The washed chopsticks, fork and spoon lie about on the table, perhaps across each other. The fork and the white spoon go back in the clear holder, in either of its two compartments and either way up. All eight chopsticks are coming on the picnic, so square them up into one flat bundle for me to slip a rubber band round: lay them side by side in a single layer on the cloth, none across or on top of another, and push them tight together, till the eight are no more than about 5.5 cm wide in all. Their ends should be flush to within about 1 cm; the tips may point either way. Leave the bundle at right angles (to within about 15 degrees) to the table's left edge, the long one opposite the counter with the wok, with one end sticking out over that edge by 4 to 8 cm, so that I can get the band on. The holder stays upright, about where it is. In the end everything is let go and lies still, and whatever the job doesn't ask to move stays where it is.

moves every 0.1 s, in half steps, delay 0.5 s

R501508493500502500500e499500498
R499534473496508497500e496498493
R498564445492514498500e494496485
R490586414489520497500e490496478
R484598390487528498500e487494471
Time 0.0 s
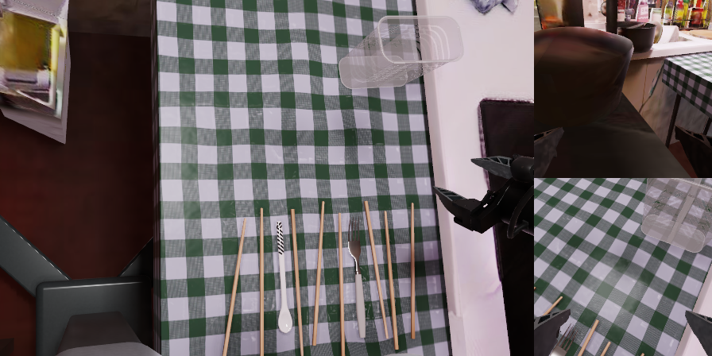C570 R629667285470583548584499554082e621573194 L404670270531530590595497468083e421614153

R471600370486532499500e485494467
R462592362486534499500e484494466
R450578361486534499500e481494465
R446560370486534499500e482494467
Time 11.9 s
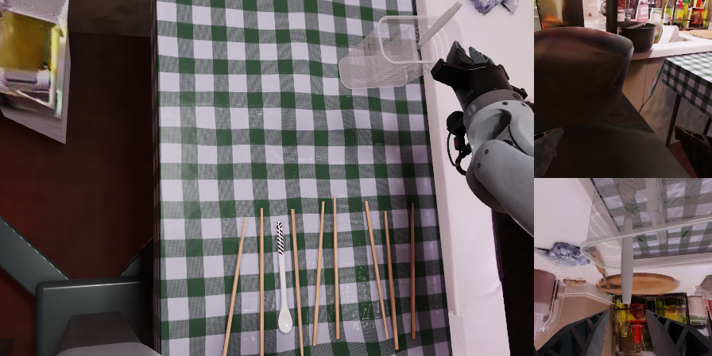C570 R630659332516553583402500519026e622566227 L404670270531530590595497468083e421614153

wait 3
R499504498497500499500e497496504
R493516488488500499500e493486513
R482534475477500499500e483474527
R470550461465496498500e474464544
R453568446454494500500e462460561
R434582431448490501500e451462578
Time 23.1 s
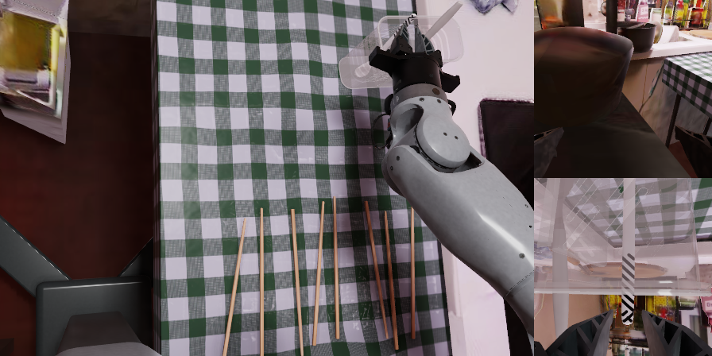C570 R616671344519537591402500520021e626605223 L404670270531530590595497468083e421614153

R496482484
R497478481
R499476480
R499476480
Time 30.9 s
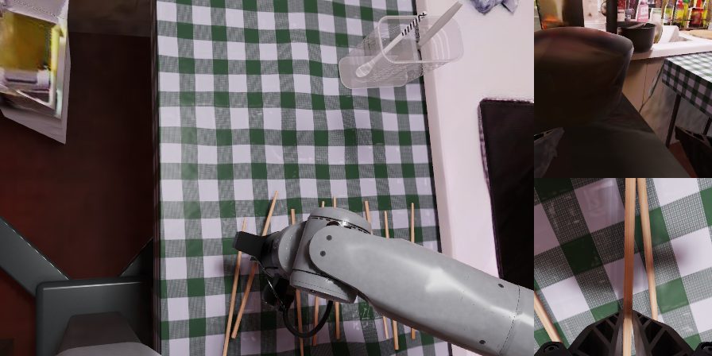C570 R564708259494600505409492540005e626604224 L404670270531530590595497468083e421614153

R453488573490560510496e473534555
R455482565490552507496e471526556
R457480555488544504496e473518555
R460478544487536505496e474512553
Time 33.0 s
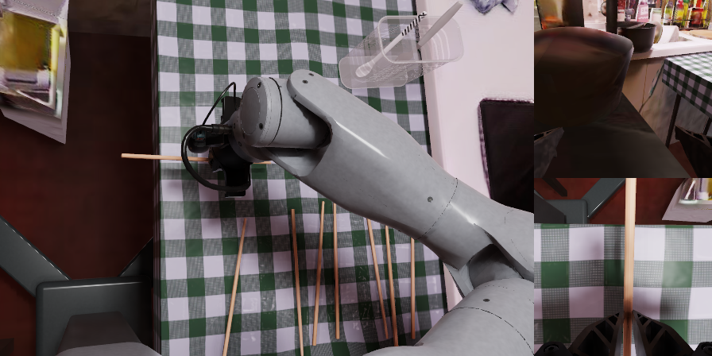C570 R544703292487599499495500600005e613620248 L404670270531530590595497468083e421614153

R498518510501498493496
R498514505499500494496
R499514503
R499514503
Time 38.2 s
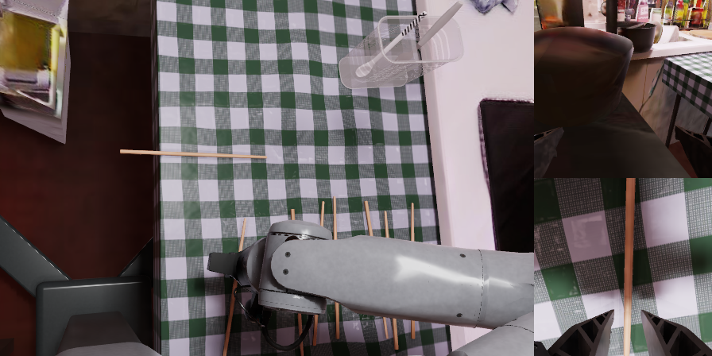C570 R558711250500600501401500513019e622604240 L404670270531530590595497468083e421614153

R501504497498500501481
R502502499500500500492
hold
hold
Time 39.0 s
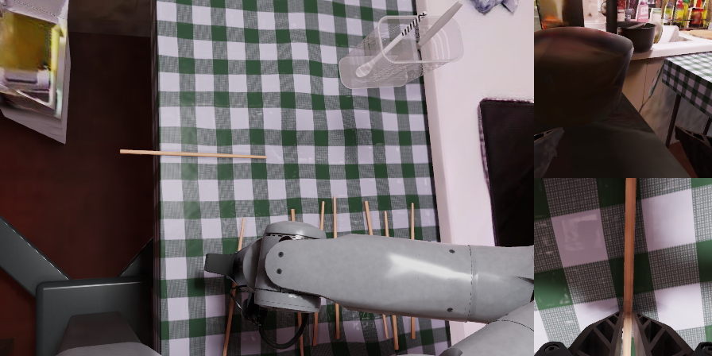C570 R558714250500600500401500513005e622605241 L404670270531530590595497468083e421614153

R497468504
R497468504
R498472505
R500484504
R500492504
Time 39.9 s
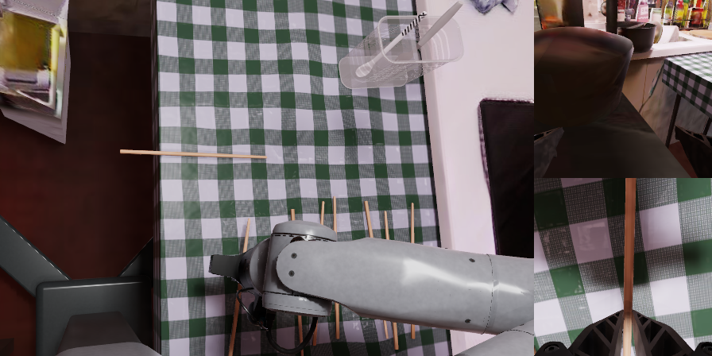C570 R558706249500600500401500513005e623602237 L404670270531530590595497468083e421614153

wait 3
R500502504500504500496e499502503
R499506519500514500496e498504508
R497510540503530501496e494510514
R495512557505542502496e491514521
R492514570507552501496e486518525
R490512583507562501496e485522531
R488510588505566502496e482524530
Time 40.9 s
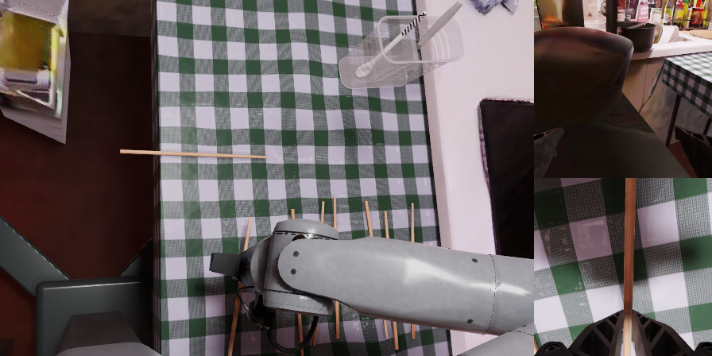C570 R558706251500600500402500518005e623602238 L404670270531530590595497468083e421614153

R487506591505570502496e480526531
R487502586504574503496e479526529
R484498577500572504496e480526527
R486496567497566504496e481526524
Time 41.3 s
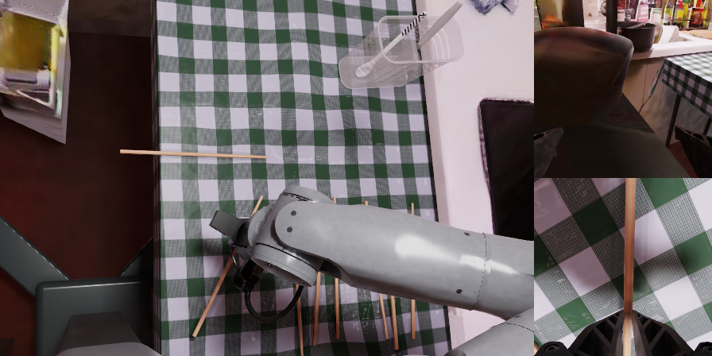C570 R557708264500600504416498554005e621605242 L404670270531530590595497468083e421614153

R485496553496560502496e480524522
R487496539495550503496e482522517
R489496526495538503496e488516511
R495500516496522502496e492510506
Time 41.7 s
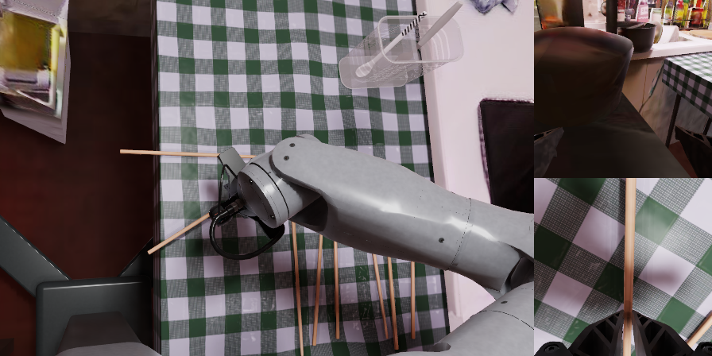C570 R555708281501600505455496589005e617610247 L404670270531530590595497468083e421614153

R497502506498508501496e496506505
hold
hold
hold
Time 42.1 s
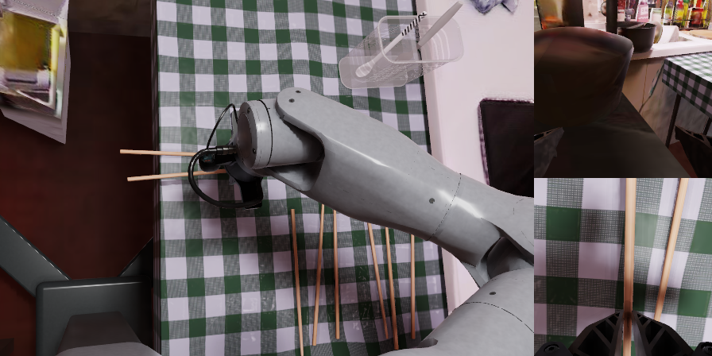C570 R553706289500600501491499600005e615613251 L404670270531530590595497468083e421614153

hold
hold
hold
hold
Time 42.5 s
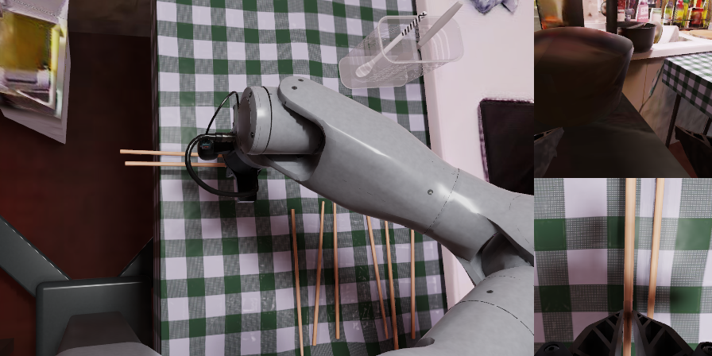C570 R552706290500600500495500600005e613614251 L404670270531530590595497468083e421614153

R497510504
R494520510
R491522509
R492520506
R494518506
R496518502
R497518499
R499514498
R501508497
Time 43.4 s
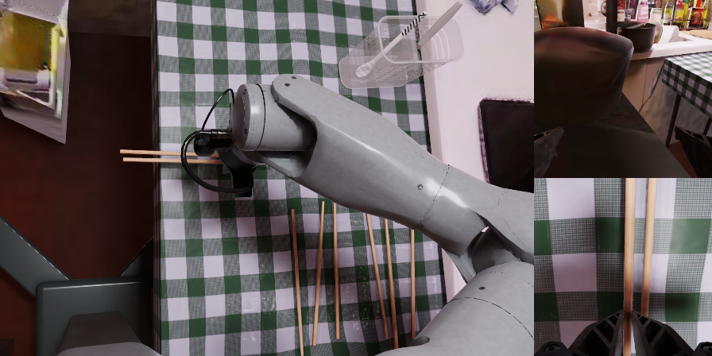C570 R551710292500600500495500600005e612616253 L404670270531530590595497468083e421614153

R501504497
R501504497500500500514
R501502497500500500505
hold
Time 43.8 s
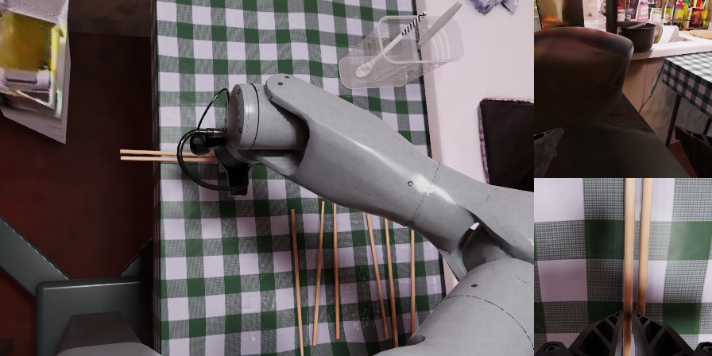C570 R551713293500600500495500600005e611618253 L404670270531530590595497468083e421614153

hold
hold
hold
hold
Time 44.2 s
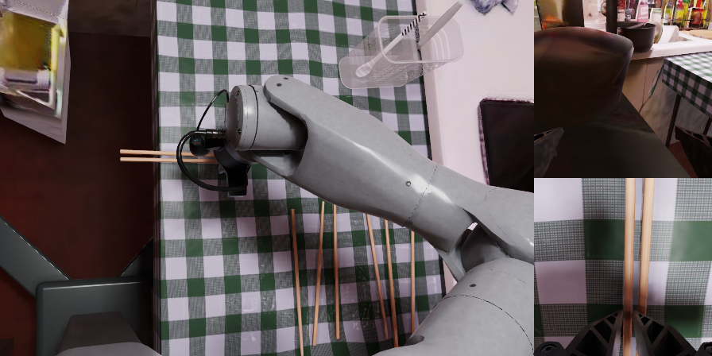C570 R551713293500600500495500600012e611618253 L404670270531530590595497468083e421614153

R500490500
R500478500
R501470502502500499511
R500468504502500499511
R500474504500500500507
R501486506
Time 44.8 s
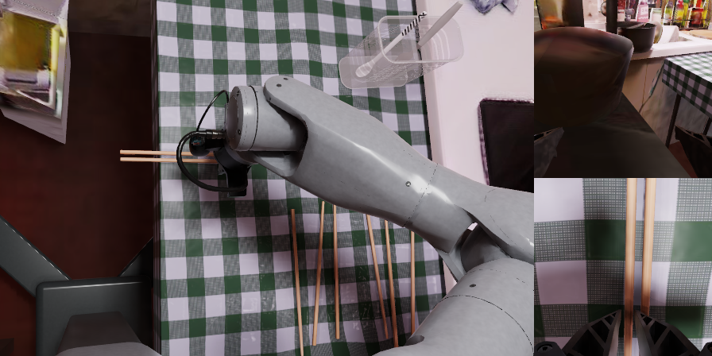C570 R551713292499600500495500600009e611618253 L404670270531530590595497468083e421614153

R502494504
R501496502
R499498503
R500498504
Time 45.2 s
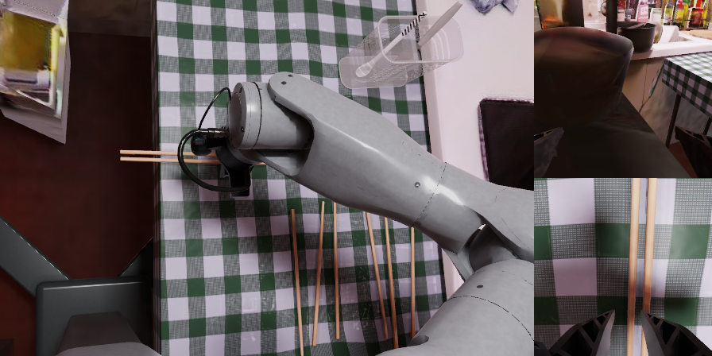C570 R550708292500600499495501600019e612616253 L404670270531530590595497468083e421614153

R500498504
hold
hold
hold
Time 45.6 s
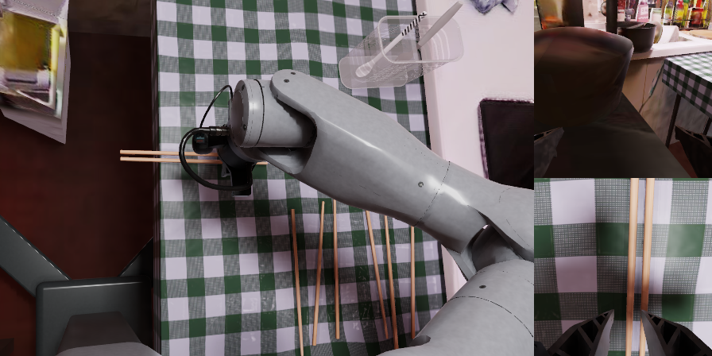C570 R551707292500600500495500600019e612615253 L404670270531530590595497468083e421614153

hold
R507500501500502500500e504496498
R529500498501508497500e512486489
R561502495500516496500e524472478
R592502489499524494500e536460465
R617498485499534494500e542448450
R634496478499542494500e545442435
R647492469501550493500e544438422
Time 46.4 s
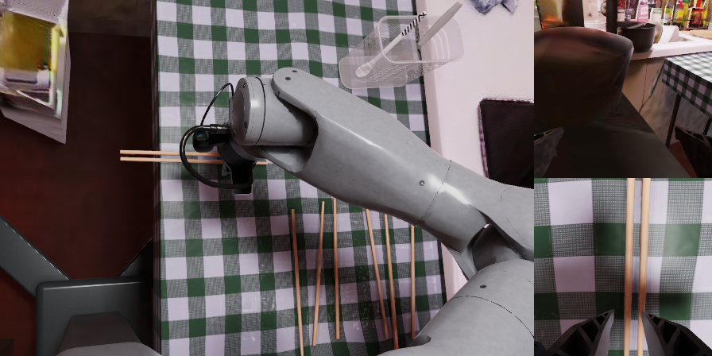C570 R552707293500600500498500600019e614613252 L404670270531530590595497468083e421614153

R651488455503558494500e539438408
R650486442504564495500e534442393
R641488429504568495500e524452387
R629492415503572496500e513460384
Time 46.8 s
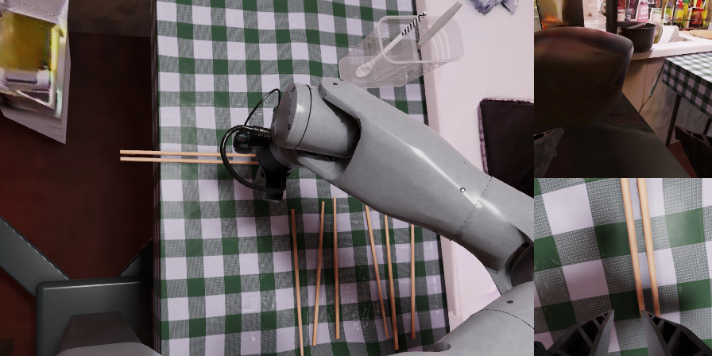C570 R572707290502600498520502598019e620605243 L404670270531530590595497468083e421614153

R609496403502572499500e503472383
R583496414507572501500e492484384
R564500416506566503500e486490394
R544506417503558505500e482498407
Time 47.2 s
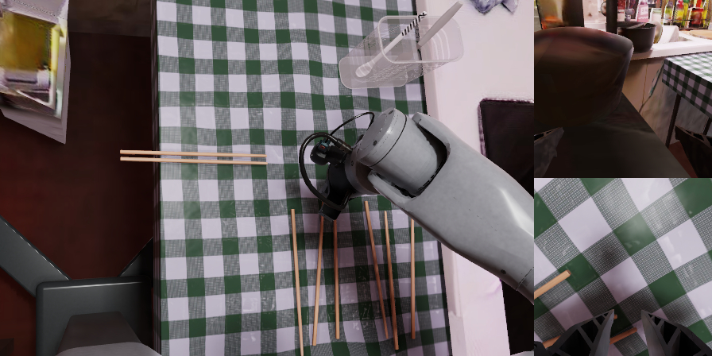C570 R600705280504600499560498580019e626595224 L404670270531530590595497468083e421614153

R527510429502548504500e480502425
R514510445502536504500e483504443
R505506468501522502500e488502465
R504502486500510500500e494502485
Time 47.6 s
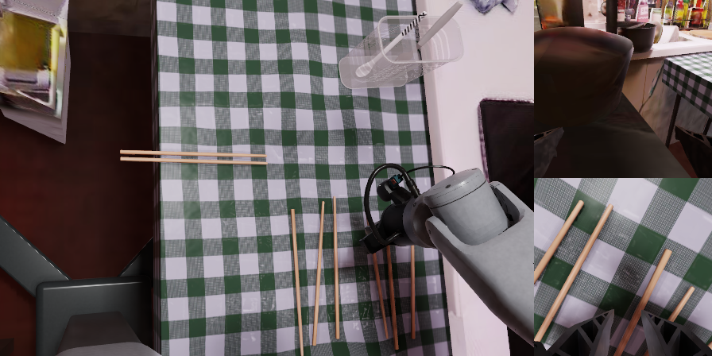C570 R617705261502600499591498541019e626590204 L404670270531530590595497468083e421614153

R500500496
hold
R498500496
R498500496
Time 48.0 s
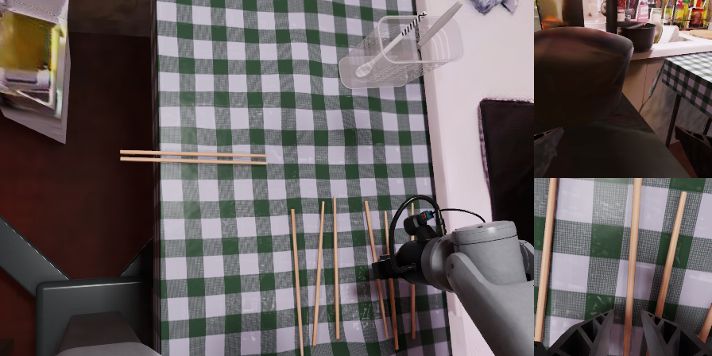C570 R621707250500600500599500516019e623590192 L404670270531530590595497468083e421614153

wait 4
R502510499
R502520499
R505524502
R505522502e509492529
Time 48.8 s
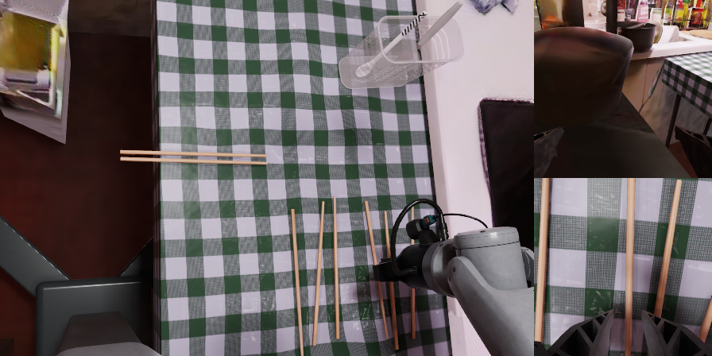C570 R621707250500600500599500515019e623591191 L404670270531530590595497468083e421614153

R504518503e510490531
R504518498
R502514499
R502510499
R503508501
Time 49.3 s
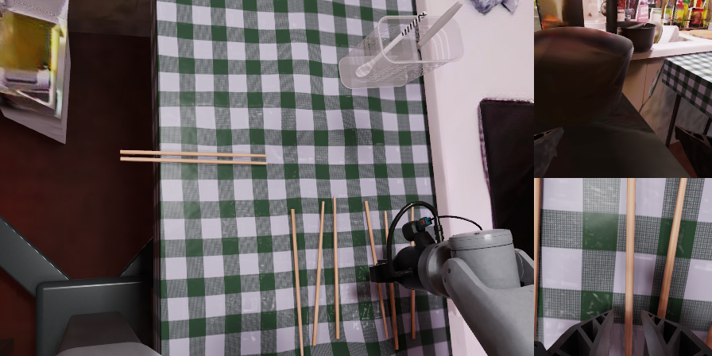C570 R622711250500600501599500514019e624591194 L404670270531530590595497468083e421614153

R501504502500500500480
R501502502500500500480
R502500504500500500492
R502500504500500500495
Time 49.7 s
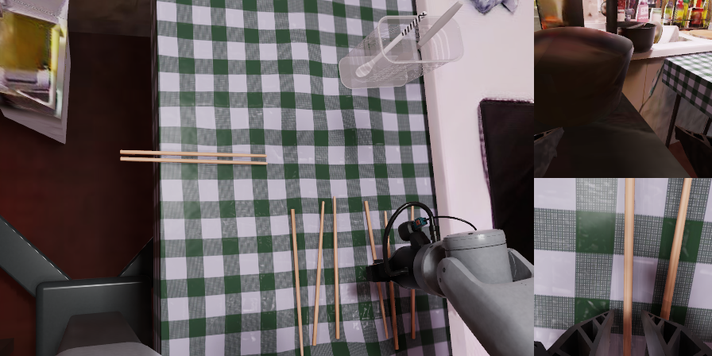C570 R622713249500600500599500515019e625591197 L404670270531530590595497468083e421614153

R502500504502500499495
R501500502502500499495
R501488502
R501476502
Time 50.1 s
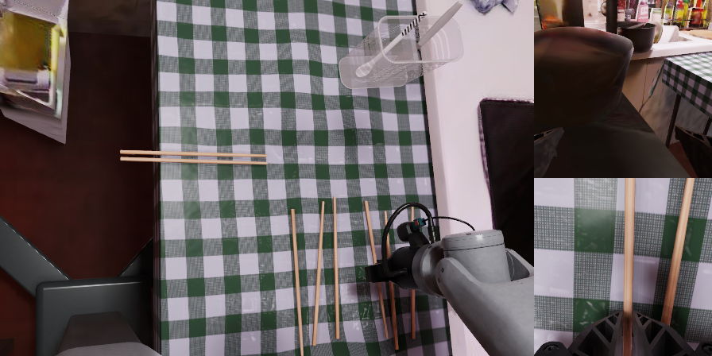C570 R622714249500600500599500515005e625591198 L404670270531530590595497468083e421614153

R500470500e496480488
R501470497e497478490
R502484495
R500494496
hold
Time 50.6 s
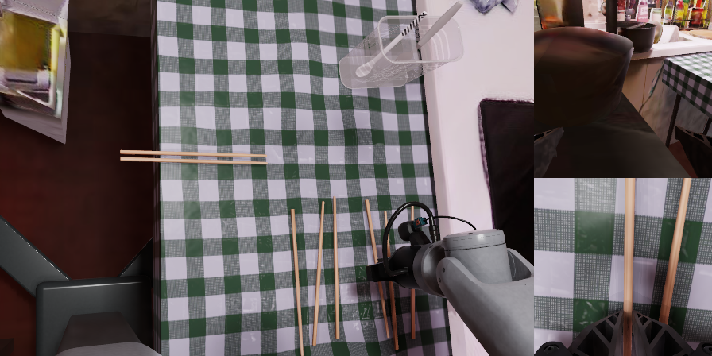C570 R622712250500600500599500515005e625590197 L404670270531530590595497468083e421614153

hold
hold
hold
R493502504498496501495e501502506
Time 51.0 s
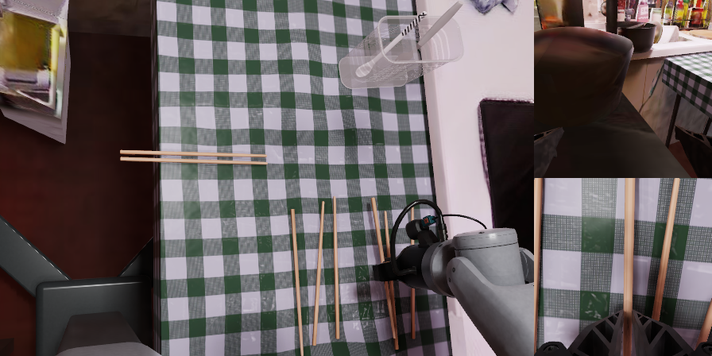C570 R622708250500600500599500515005e624588196 L404670270531530590595497468083e421614153

R469504523500488504495e507508521
R437506552503476510495e512516543
R405504573504464512495e514524565
R379500588505454513495e514526585
R357494593504444516495e510526604
R345486588505438513495e503524619
R341476581506434511495e492516629
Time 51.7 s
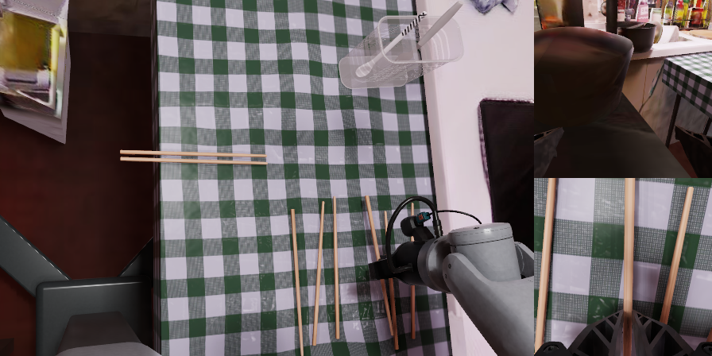C570 R617709254497600500597503522005e625589200 L404670270531530590595497468083e421614153

R340472561504430507495e481508633
R349468545505428502495e468496635
R366458542508428498495e457480632
R382456529509430495495e447474621
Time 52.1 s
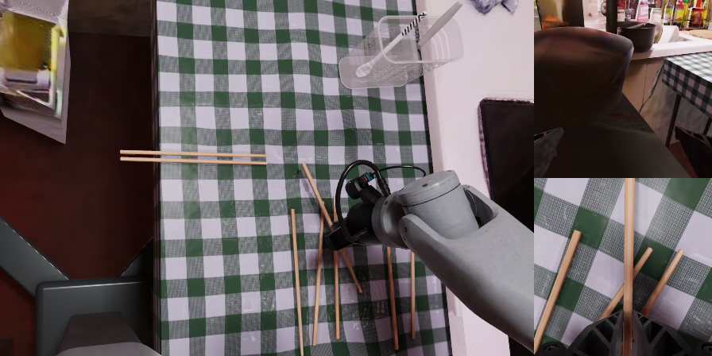C570 R591707271488599501583509555005e627593218 L404670270531530590595497468083e421614153

R401462514509434491495e441468609
R421466506507442487495e437464595
R440472503507450487495e438464579
R455478501506458490495e446466561
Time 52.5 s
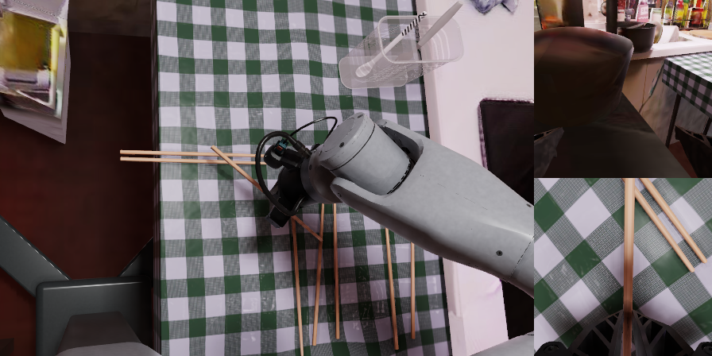C570 R562701281487599497547509588005e621593242 L404670270531530590595497468083e421614153

R472484499504470491495e458474541
R484490500503482494495e473484526
R493496499503492496495e488492511
hold
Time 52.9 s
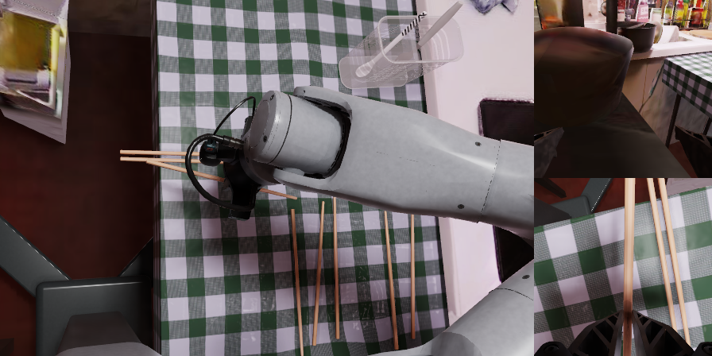C570 R546695282495600498509502600005e611587261 L404670270531530590595497468083e421614153

hold
hold
hold
R500510504
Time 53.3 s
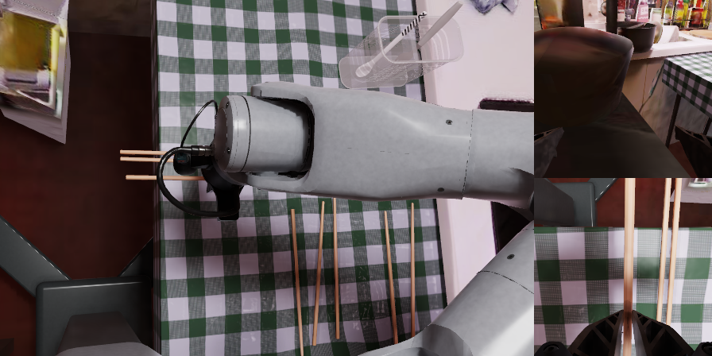C570 R542693282500600500495500600005e605584267 L404670270531530590595497468083e421614153

R500522509
R498530510
R498530510e472494524
R498530510e469490523
R504526516
R500524513
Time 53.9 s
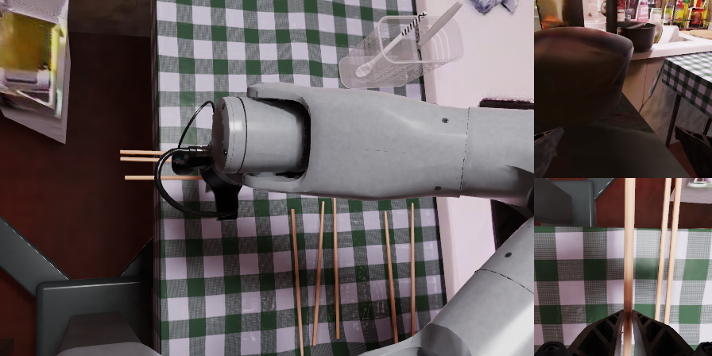C570 R542694283500600500495500600005e603584269 L404670270531530590595497468083e421614153

R500528509
R498528510e474502519
R498530510500502500495e470500521
R500528513
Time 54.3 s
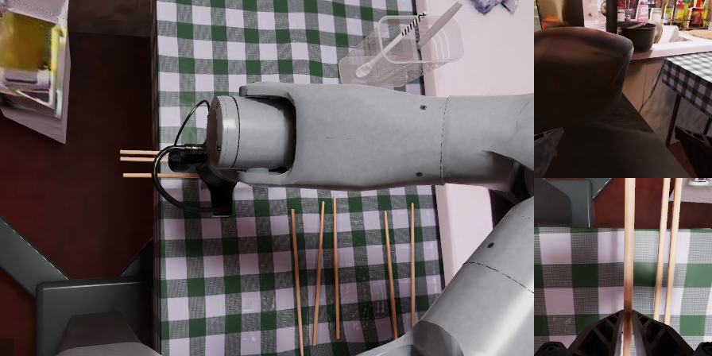C570 R542700285500600500495500600005e599584272 L404670270531530590595497468083e421614153

R500528513
R500528509
R499526507
R498518505
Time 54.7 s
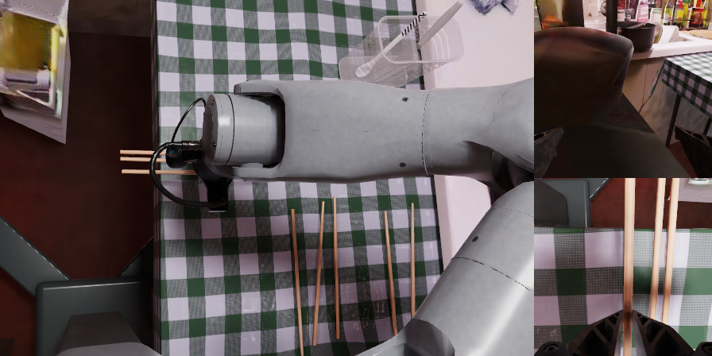C570 R541705287500600500496500600005e596586275 L404670270531530590595497468083e421614153

R499516503e482500509
R499516503e482500509
R502510504
R499506507
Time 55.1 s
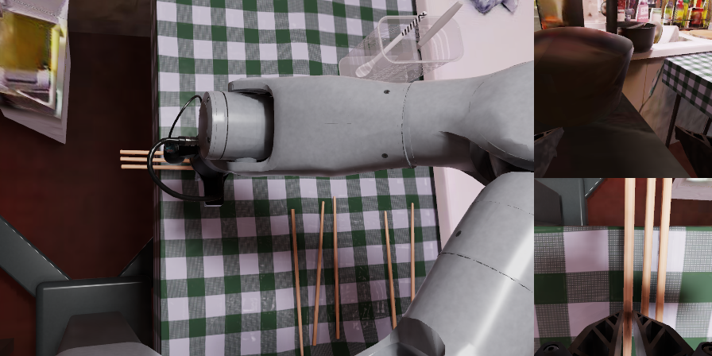C570 R541710289500600500496500600005e592587277 L404670270531530590595497468083e421614153

R499506507
R501504506
R500502504
R499502503498500501514
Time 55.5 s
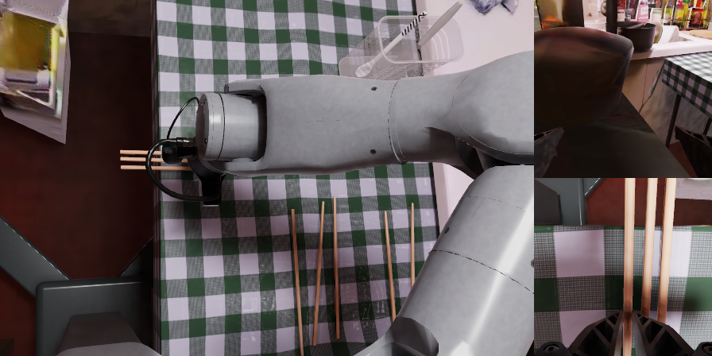C570 R541713290500600500496500600005e590588279 L404670270531530590595497468083e421614153

R498502501500500500505
hold
hold
hold
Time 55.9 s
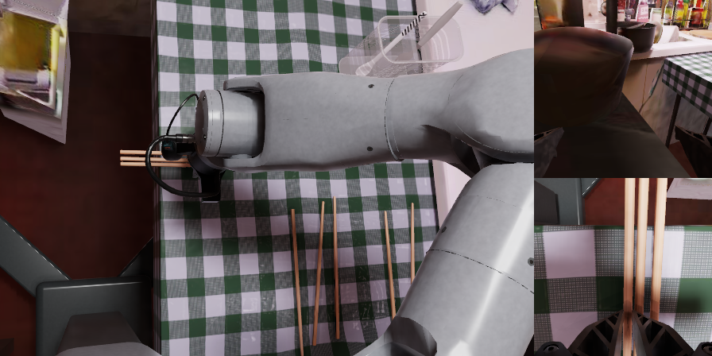C570 R541713291500600500496500600005e589588279 L404670270531530590595497468083e421614153

hold
hold
R500488500
R500478500
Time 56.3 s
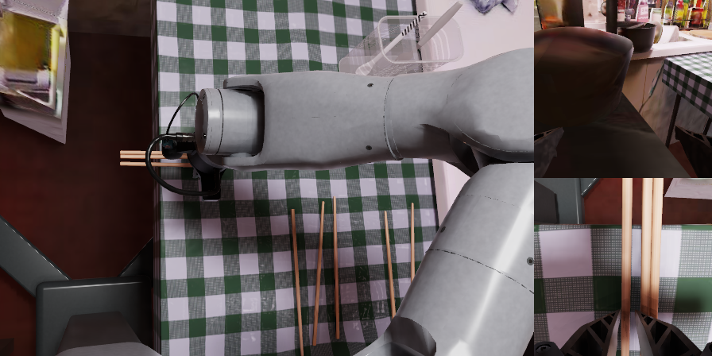C570 R541714291500600500496500600010e589588279 L404670270531530590595497468083e421614153

R502470504500500500510
R502468504500500500510
R503474505500502500506
R504486503e497482499
R504496503e494488501
R502498504
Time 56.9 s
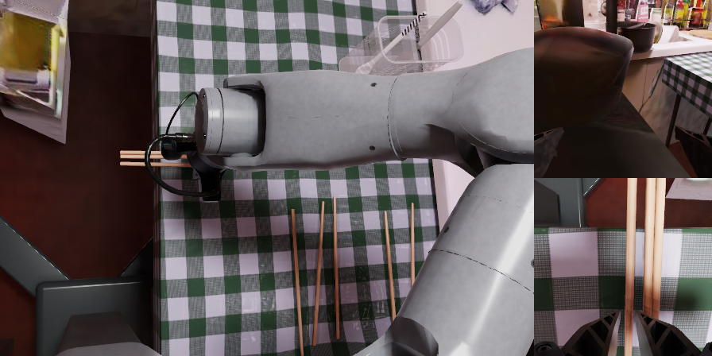C570 R541710291500600500495500600013e590586279 L404670270531530590595497468083e421614153

hold
hold
hold
hold
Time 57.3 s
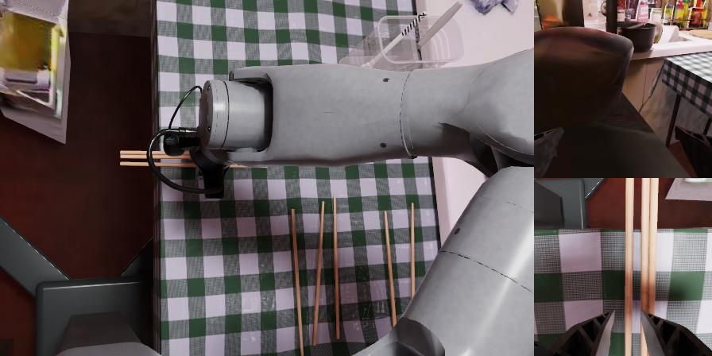C570 R541707291500600499496501600018e590583278 L404670270531530590595497468083e421614153

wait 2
R504502495e502498499
R516506480496508502500e508492494
R533508460492520506500e518486488
R548508445489530508500e528478480
R558506435487542509500e535474472
R564504429490554510500e539472468
R569502429493564508500e543470461
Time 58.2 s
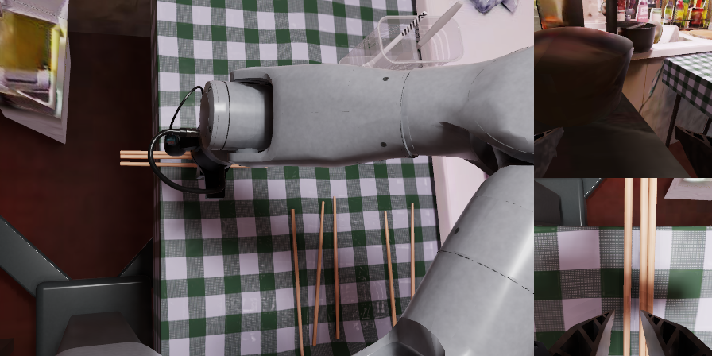C570 R542708289499600499498501600018e591582277 L404670270531530590595497468083e421614153

R570498428494574506500e544472456
R574494431496582502500e545474453
R577494432497584495500e544478451
R577492432497584490500e540482451
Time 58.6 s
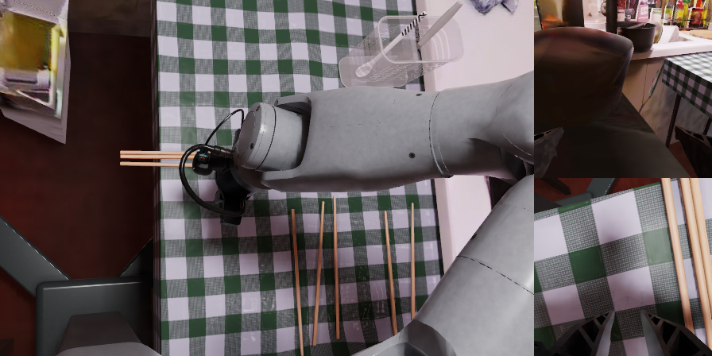C570 R552709277490599492527510596018e597578273 L404670270531530590595497468083e421614153

R573492429498580488500e536486453
R569492429499572485500e532490458
R554492432497560486500e526494463
R539492445496544488500e519496472
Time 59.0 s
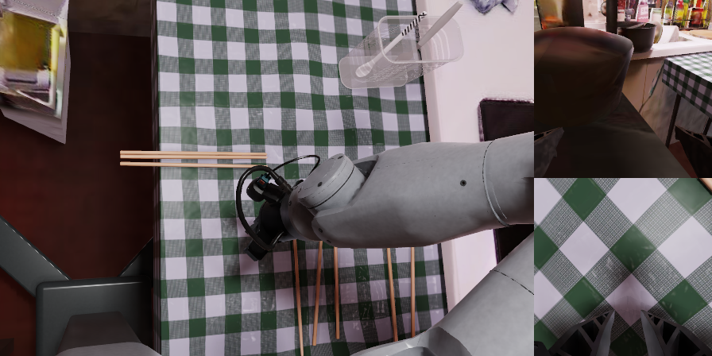C570 R567709263486599498575512565018e605573265 L404670270531530590595497468083e421614153

R522494465496526493500e511498483
R506498486499510498500e505500493
hold
hold
